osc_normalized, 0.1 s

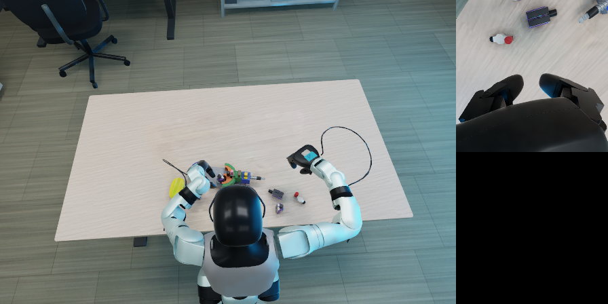R 299 -248 174, 0 1 -100, 70 71 0, 20, tips -11 68 125, -10 95 123, -47 42 56. L 300 89 97, -32 -58 -75, 90 7 -43, 53, tips 14 48 128, 15 111 132, 46 40 54. Camera -112 27 1105, 47 -1 -88, -5 -100 -2

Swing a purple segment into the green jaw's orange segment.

[0.000, 0.000, 0.000, 0.000, 0.000, 0.000, 0.47, 0.000, 0.000, 0.000, 0.000, 0.000, 0.000, 0.000, 0.000, 0.000, 0.001, 0.003, -0.025, -0.001, -0.006, 0.000, -0.28, 0.000, 0.000, 0.000, 0.000, 0.000, 0.000, 0.000, 0.000, 0.000]
